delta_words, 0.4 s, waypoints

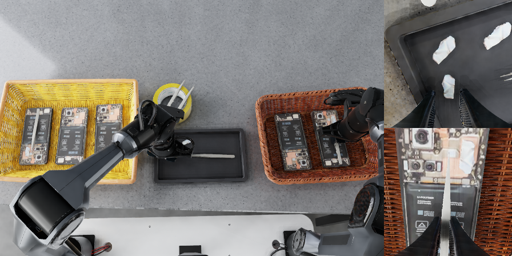R 397 821 282, -1 100 0, 100 1 8, 8. L -62 834 240, -1 100 -2, 97 1 -26, 24. Camera 861, 1 94 35, 100 -1 0

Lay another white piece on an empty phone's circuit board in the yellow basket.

R left 3 down 8 near 3 tipnear 1 ccw 1 close 6 L down 13 tipaway 0 open 1
